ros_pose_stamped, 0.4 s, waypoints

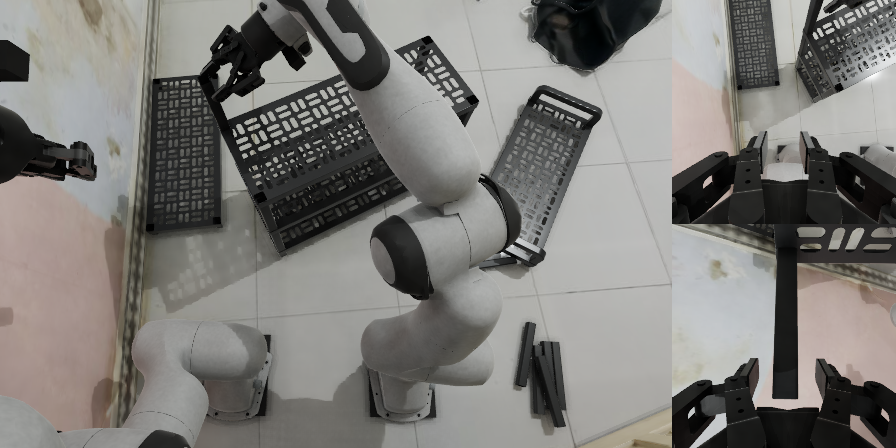R 474 192 539, -41 77 -50, -88 -47 -1, 50. L 180 279 747, 28 0 -96, 1 -100 0, 30. Camera -50 -39 1190, 35 0 -94, 1 -100 1
right_pose: {position: {x: 0.4741, y: 0.1923, z: 0.5389}, orientation: {x: -0.743, y: 0.443, z: 0.429, w: 0.260}}
right_gripper: {position: 0.0500}
left_pose: {position: {x: 0.1796, y: 0.2785, z: 0.7469}, orientation: {x: -0.990, y: -0.003, z: -0.141, w: 0.001}}
left_gripper: {position: 0.0299}

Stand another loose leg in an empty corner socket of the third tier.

right_pose: {position: {x: 0.4992, y: 0.1330, z: 0.5780}, orientation: {x: -0.741, y: 0.456, z: 0.420, w: 0.258}}
left_pose: {position: {x: 0.1795, y: 0.2786, z: 0.7468}, orientation: {x: -0.990, y: -0.003, z: -0.141, w: 0.001}}
left_gripper: {position: 0.0297}
